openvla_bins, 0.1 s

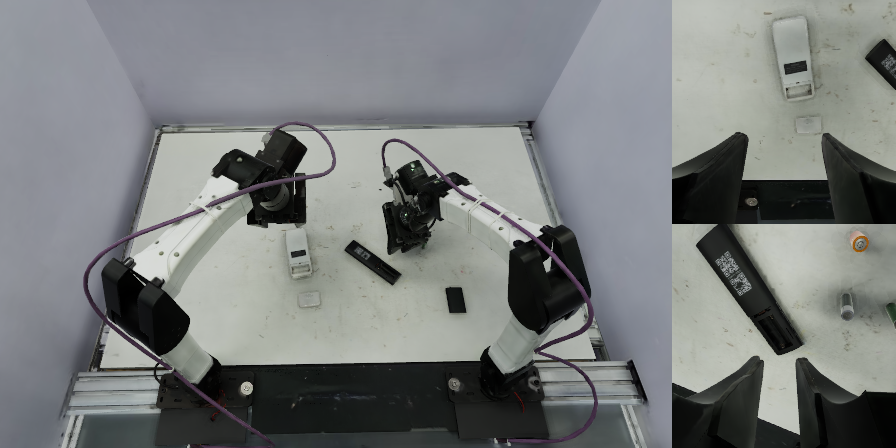R 143 53 975, -28 33 90, 93 -12 34, 26. L -116 -7 880, 2 12 99, 100 -2 -1, 65. Camera 950, -2 -52 -85

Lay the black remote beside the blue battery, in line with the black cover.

124 129 128 136 123 117 73 128 128 128 128 128 128 183
